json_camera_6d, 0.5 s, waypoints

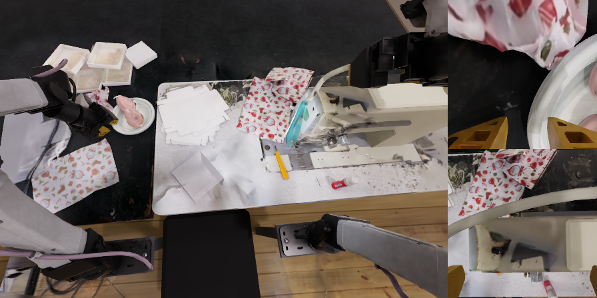R 286 -132 336, -8 -9 99, 100 -5 8, 94. L -387 -79 629, 11 12 99, 71 -71 1, 29. Camera 568, 4 -38 -92
{"right": {"position": [0.286, -0.132, 0.336], "rotation": [-0.044, -0.994, -0.096, 0.996, -0.052, 0.076], "gripper": 0.094}, "left": {"position": [-0.387, -0.079, 0.629], "rotation": [-0.700, -0.695, 0.166, 0.705, -0.709, 0.005], "gripper": 0.029}}

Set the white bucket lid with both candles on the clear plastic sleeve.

{"right": {"position": [0.286, -0.132, 0.336], "rotation": [-0.044, -0.994, -0.097, 0.996, -0.052, 0.075], "gripper": 0.094}, "left": {"position": [-0.380, -0.077, 0.632], "rotation": [-0.700, -0.690, 0.182, 0.703, -0.711, 0.008], "gripper": 0.028}}
